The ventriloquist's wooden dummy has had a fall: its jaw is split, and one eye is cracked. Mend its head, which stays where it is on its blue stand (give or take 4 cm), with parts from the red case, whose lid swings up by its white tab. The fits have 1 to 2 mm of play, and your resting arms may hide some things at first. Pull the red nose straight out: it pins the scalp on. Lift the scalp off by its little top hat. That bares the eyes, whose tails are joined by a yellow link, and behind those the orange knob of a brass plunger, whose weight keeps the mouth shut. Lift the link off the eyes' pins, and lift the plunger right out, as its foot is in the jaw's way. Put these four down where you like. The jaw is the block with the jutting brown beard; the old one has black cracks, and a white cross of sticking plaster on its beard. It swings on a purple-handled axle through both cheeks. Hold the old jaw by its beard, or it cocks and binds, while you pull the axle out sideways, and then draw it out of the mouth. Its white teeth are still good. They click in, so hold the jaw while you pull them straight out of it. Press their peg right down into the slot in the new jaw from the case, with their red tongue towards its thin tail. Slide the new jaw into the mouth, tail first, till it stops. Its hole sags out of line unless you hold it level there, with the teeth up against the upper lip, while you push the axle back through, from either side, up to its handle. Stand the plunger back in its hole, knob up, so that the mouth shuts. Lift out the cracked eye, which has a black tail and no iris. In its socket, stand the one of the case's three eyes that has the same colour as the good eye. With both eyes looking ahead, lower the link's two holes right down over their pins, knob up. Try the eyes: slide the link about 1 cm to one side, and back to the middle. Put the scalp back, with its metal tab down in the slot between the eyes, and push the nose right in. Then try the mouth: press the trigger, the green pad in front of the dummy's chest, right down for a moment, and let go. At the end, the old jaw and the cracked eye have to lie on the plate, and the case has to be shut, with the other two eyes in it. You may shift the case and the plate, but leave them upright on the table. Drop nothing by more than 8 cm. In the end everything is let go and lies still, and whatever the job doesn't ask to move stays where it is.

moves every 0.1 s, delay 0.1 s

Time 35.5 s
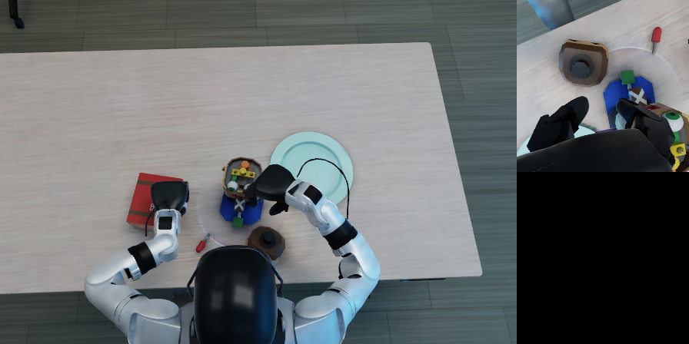C570 R499724310486597478406494533030e549706273 L446749314501600502514497599014e419705261

R487483528505493500492 L498493500500500500489
R486484527504493501495 L498491500500500500489
R484488528505493501500 L495483501
R482491530506492501500 L492477501
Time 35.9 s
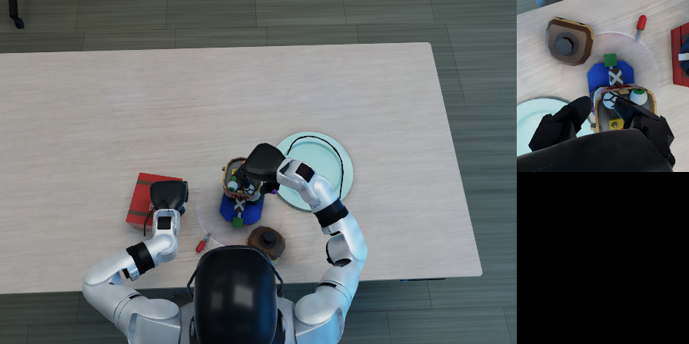C570 R492717322486598485403490523024e541700282 L445746314501600502515498599014e418703261

R487496522504494500500 L494481501
R494502514501497499500 L489477502
R495505510 L484471503
R493503510 L478466504
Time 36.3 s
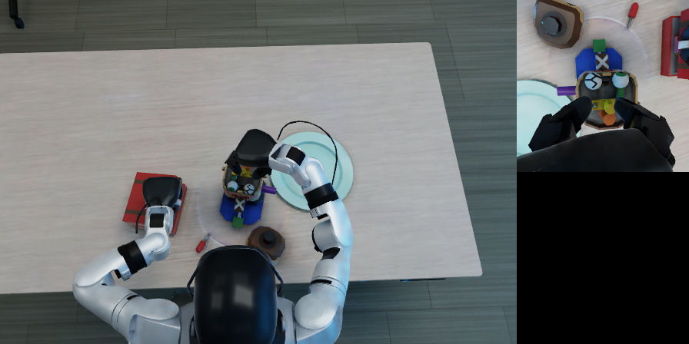C570 R489717327487598486402489519024e535697286 L441739314500600502515498599014e415698260

R495502508 L474468505
R496501506501499499500 L471471506
R496500505 L469475506500501499490
R497499503 L466479506
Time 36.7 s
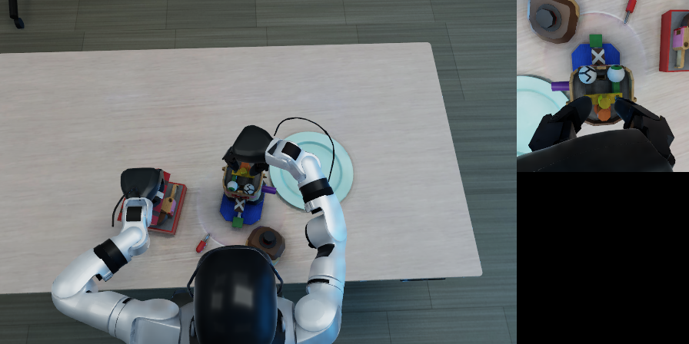C570 R488718329487598486402490519024e532695288 L431729316500600503515497599014e411689256

R497499502 L463482507
R497498501 L460487508
R497498501 L459490508
R497497501 L457496507
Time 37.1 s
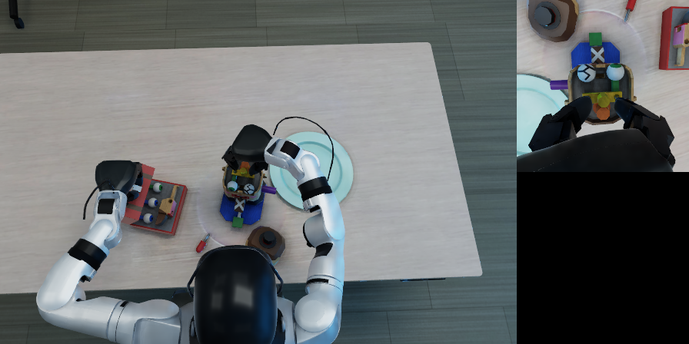C570 R488719330488598486402490519024e531694288 L418724318500600503517497598014e409683253

R497497501 L459500506
R497497500 L470501504
R497497500 L475503502
R498497500 L477504501
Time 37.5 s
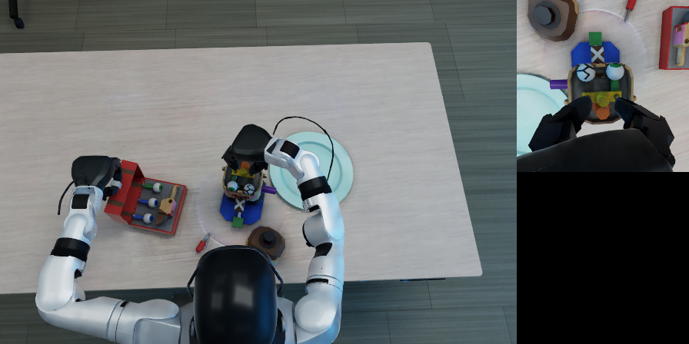C570 R487719330488598487402490519024e530694288 L408724320502600504517496598014e409683253

R499498500 L476505501
L483504500
L485504499
L487504499
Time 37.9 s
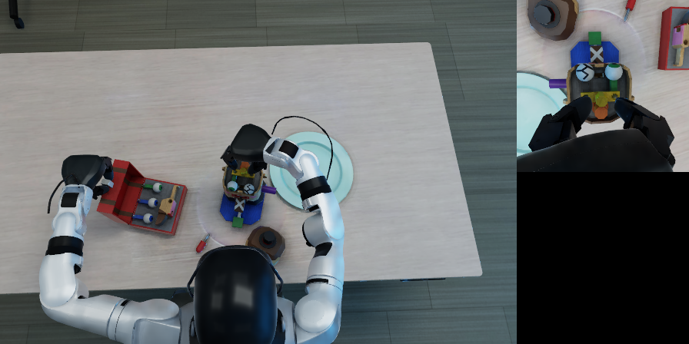C570 R487718330488598487402490518024e530694288 L403725321501600504517496598014e410685255

L487504500
L487504499
L490503499
L491503499
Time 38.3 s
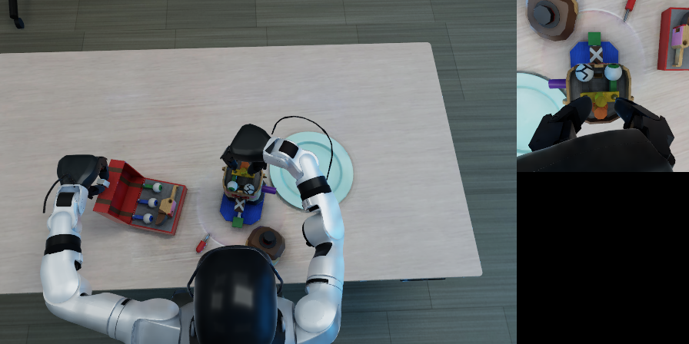C570 R487718330488598487402490518024e530694288 L400727322501600504517496599014e410686256

L490504499
L490503499
L493502498
L495501498
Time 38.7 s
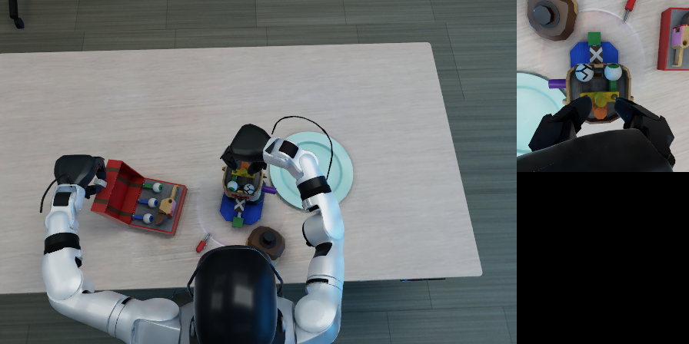C570 R487718330488598487402490518024e530694288 L398728322501600504517496599014e411687257

L497500498
L497500498
L497500498
L496500498
L497500498
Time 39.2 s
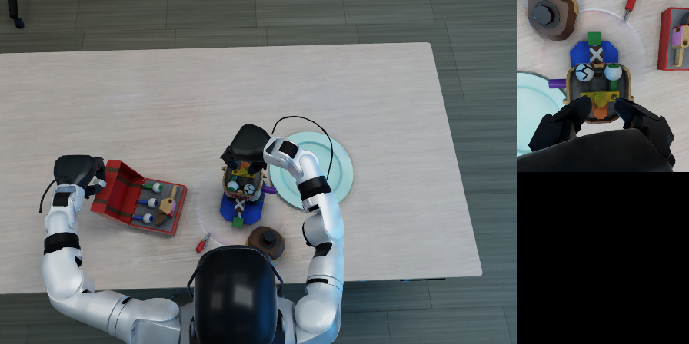C570 R487718330488598487402490518024e530694288 L397728322501600504516496599014e411687258

L498500498
hold
hold
hold
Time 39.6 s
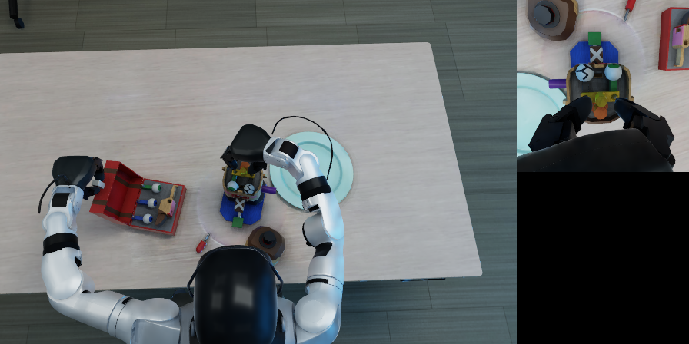C570 R487718330488598487402490518024e530694288 L397728321500600503516497599014e411687257

hold
hold
hold
R500505501 L500499501499500500522
R500510501 L500499501499500500522
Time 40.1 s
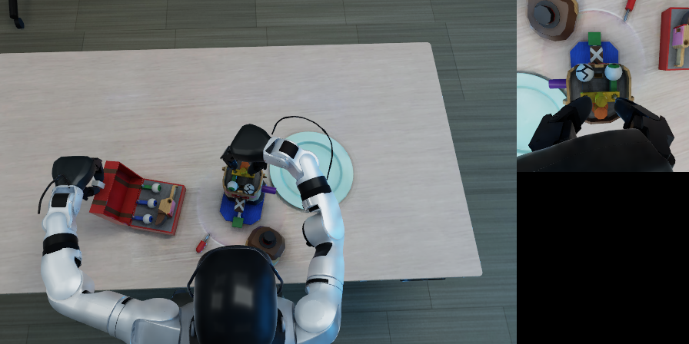C570 R487718330487598487402490518024e530694288 L397728321501600503516497599014e410686257

R499515501 L501491501500500500517
R498517499 L501482501501500500512
R499514499 L505474501503504501511
R499511499 L507471501505508502510
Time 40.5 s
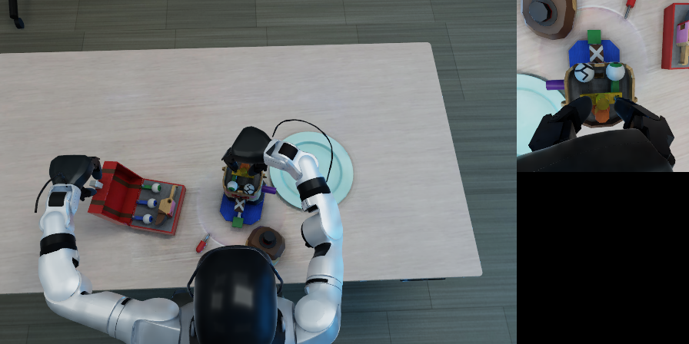C570 R488723330487598487402490519024e530695288 L396723320499600502516498599025e410684256

R498506499501499500478 L520474498508513504511
R498504499501499500478 L530480495510517505510
R498502500501499500487 L541489493511519506509
R499501500500499500490 L545494494512519505507
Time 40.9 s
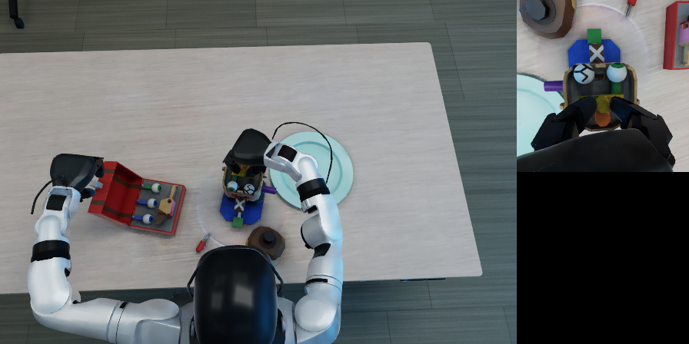C570 R487724330487598488402489519013e530695288 L403717318493599511533492594030e408678251

R499502500500500500490 L545499494512519506506
R499502499500500499490 L543502494513519507506
L541505493513519508506
L540508492512519508505
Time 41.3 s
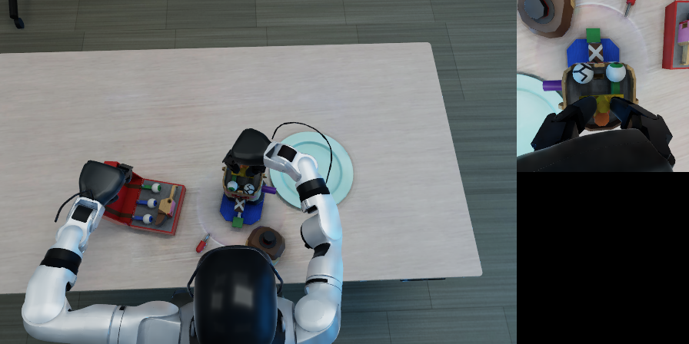C570 R487724330487598488402489519013e530695288 L419719315491596525553483583031e408675247

L540509493512519508505
L539510493512519509505
L540511493512519509505
L540511493513519509505
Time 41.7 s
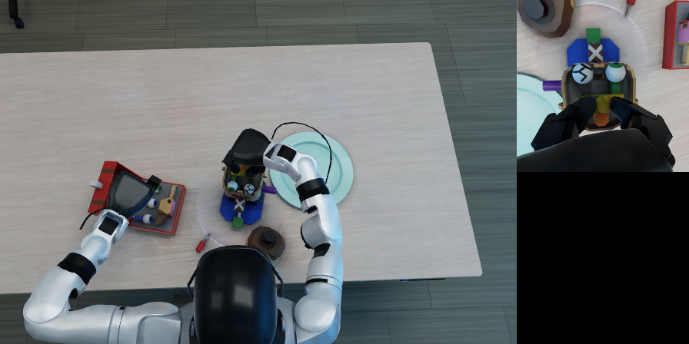C570 R487724330487598488402489519013e530695288 L432722312490592539572480567031e408678247

L539512494513519508505
L539513494512519508505
L539513494512519509505
L539513494512519509505e506530506
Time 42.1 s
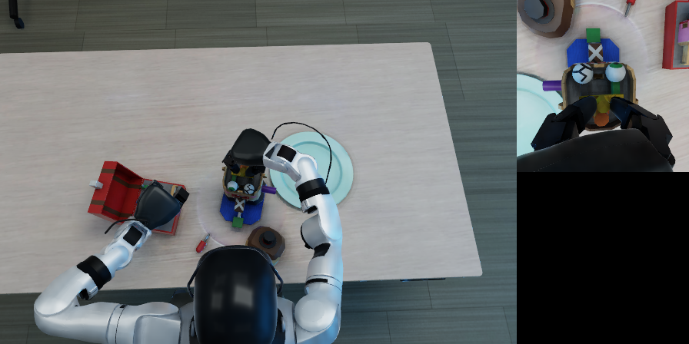C570 R487724330487598488402489519013e530695288 L446728310492585552586479547032e409687249

L539513495512519509505e508531507
L539514496512519509505
L538513497513519510505
L539515495512519510505
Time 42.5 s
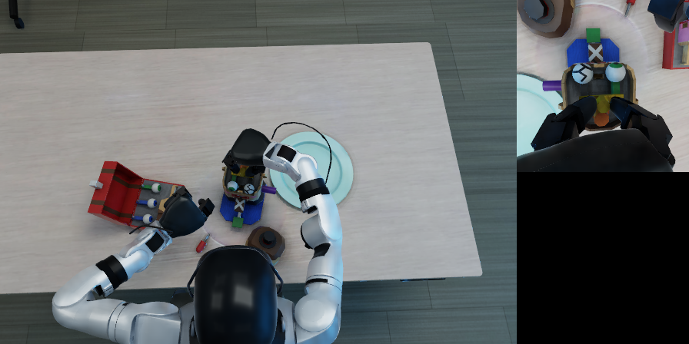C570 R487724330487598488402489519013e530695288 L460732309498577564596483524032e412697252

L539515495511519510505
L536514496510518509505
L525511496508513506505
L522509496506511505505
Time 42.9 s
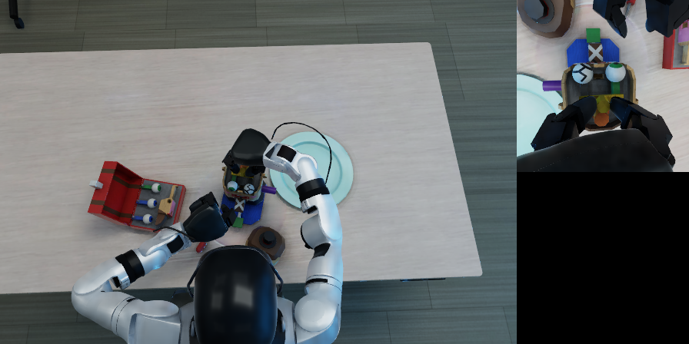C570 R487724330487598488402489519013e530695288 L471737308504569572600491503032e416703257

L522507497506511504505
L522506497506511503505
L519505497505509503505
L515503497504507502505
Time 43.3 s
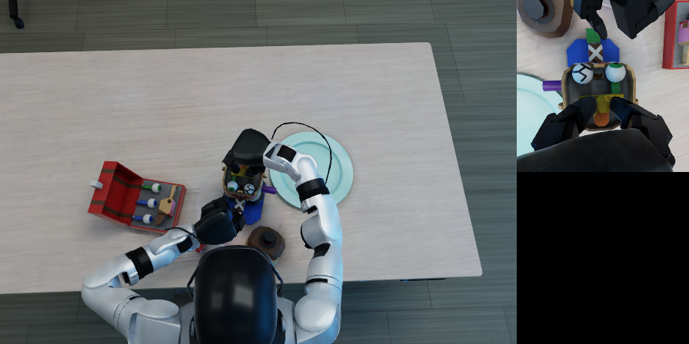C570 R487724330487598488402489519013e530695288 L477740308508566575600495493032e419706260

L514502497504506502505
L513502497503506501505
L514502497503507501505e506499510
L513502498503506501505e506498511
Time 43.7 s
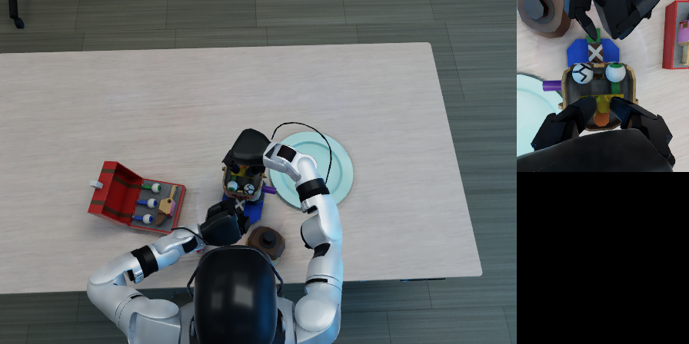C570 R487724330487598488402489519013e530695288 L480741308510564576599499488032e421707261

L513502497503506500505
L510502496502504500505
L508499497502503499505
L507497498502503499505
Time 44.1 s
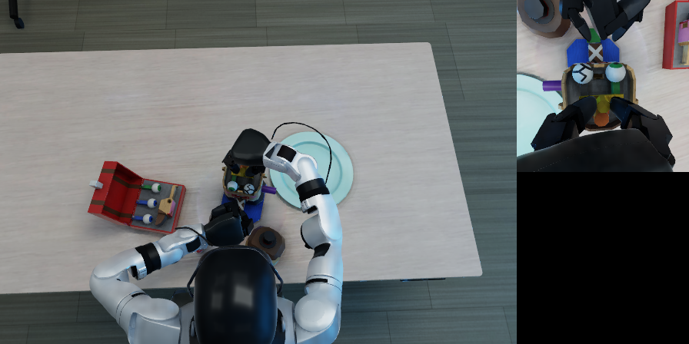C570 R487724330487598488402489519013e530695288 L481743308512563577599500485032e422706263

L507496499502502499505
L507497498502502499505
L507497498502502499505
L504497499501502499505
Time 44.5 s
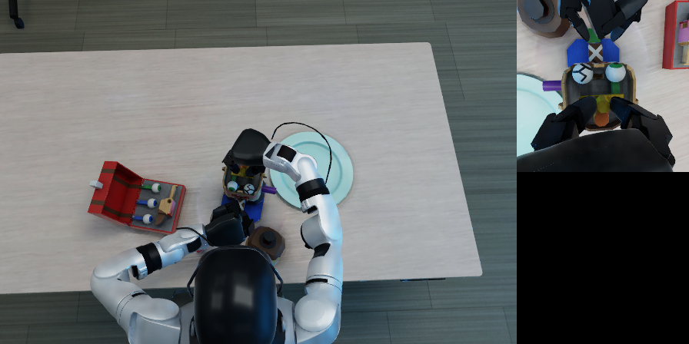C570 R487724330487598488402489519013e530695288 L482743308513562577599500484032e422707264

L503498499500501499505
L502498499500501499505
L501499499500501500505
L501500499500500500505
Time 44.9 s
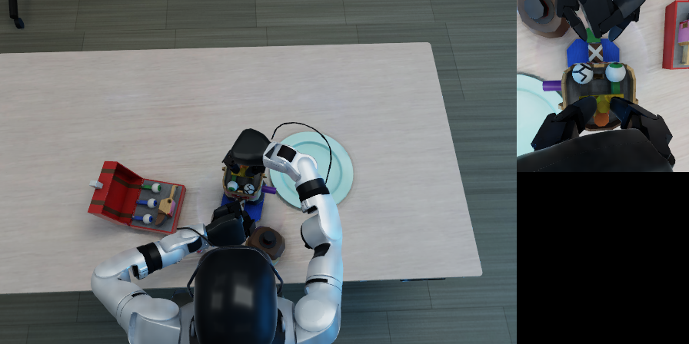C570 R487724330487598488402489519013e530695288 L483742307514562578599500483032e422707264

L500500500500500500505
L500501500500500500505
L500501500500500500505
R501494500 L500501500500500500505
R501487500 L499501500500500500505
R500477500 L499501500500500500505
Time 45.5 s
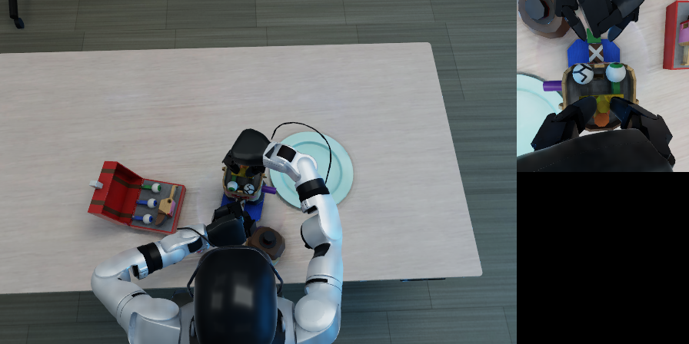C570 R487724330489599487402492519013e530695288 L483742307514562578598499482032e422707264

R498468501 L499500500500500500505
R502466499502500504490 L499500500500500500505
R509468496503500504490 L500500500500500500505
R519481490503501504490 L500500500500500500505
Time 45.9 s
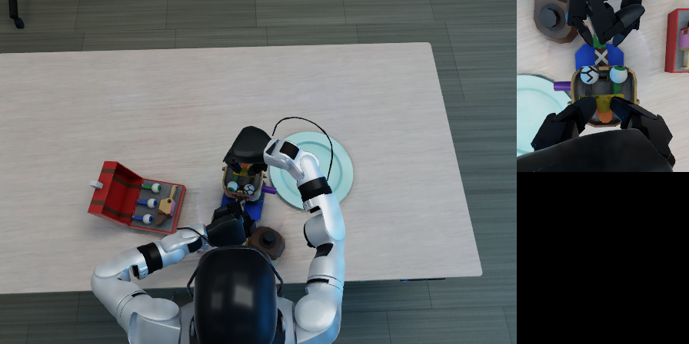C570 R490717328491599486402493518013e534695287 L483742307514562577598499482032e422707264

R525491485503503504490 L500500500500500500505
R524494485503503504490 L500500500500500500505
R521497485504504504490 L500500500500500500505
R522502485504506504490 L500500500500500500505
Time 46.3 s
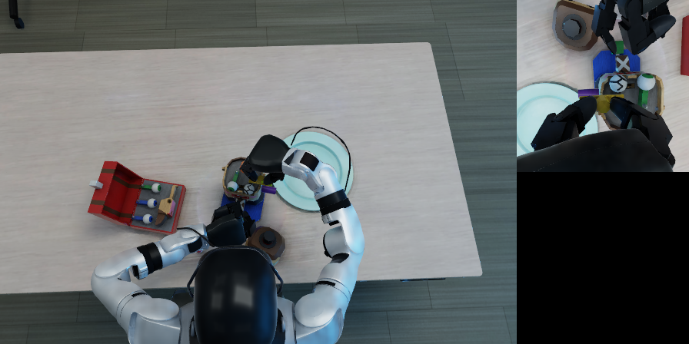C570 R500720322490598485403494522013e544700281 L483742307514562577598499482032e422707264

R524506484504508504490 L500500500500500500505
R514497493505505505490 L500500500500500500505
R512500494506505504490 L500500500500500500505
R515508491505507504490 L500500500500500500505
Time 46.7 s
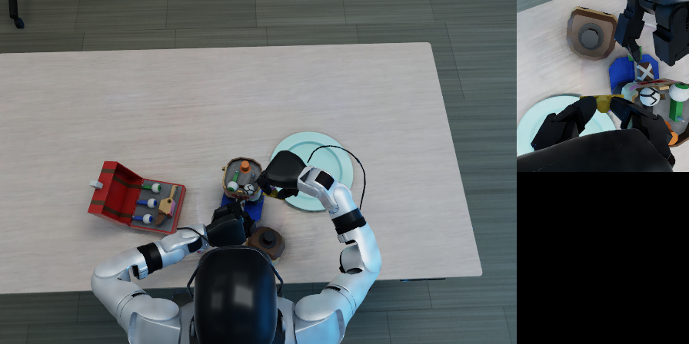C570 R507725316488598486405492529013e552704272 L483742307514562577598499482032e422707264

R521517486505509502490 L500500500500500500505
R513505495506506502490 L500500500500500500505
R511506497506506502490 L500500500500500500505
R513514495505507502490 L500500500500500500505
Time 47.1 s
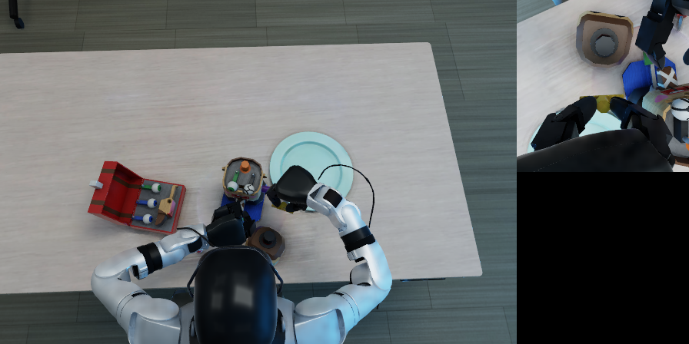C570 R513732310486598487407492536013e557707264 L483742307514562577598499482032e422707264

R517523489504509501490 L500500500500500500505
R512511497506507501490 L500500500500500500505
R510512498506507501490 L500500500500500500505
R510519496506507501490 L500500500500500500505
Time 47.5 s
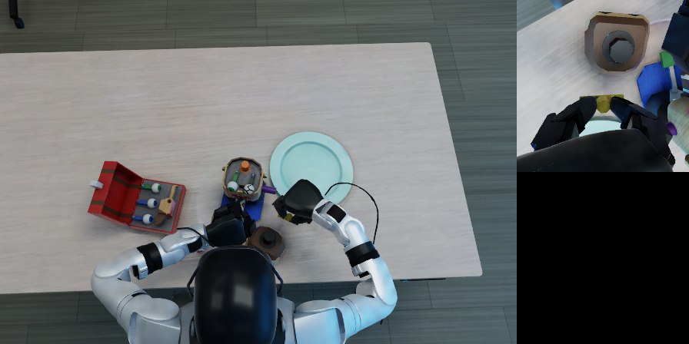C570 R517741305485598488410491543013e559709256 L483742307514562577598499482032e422707264

R512526493504508501490 L500500500500500500505
R508516498505506501490 L500500500500500500505
R507513502504506500490 L500500500500500500505
R505513503504505500490 L500500500500500500505
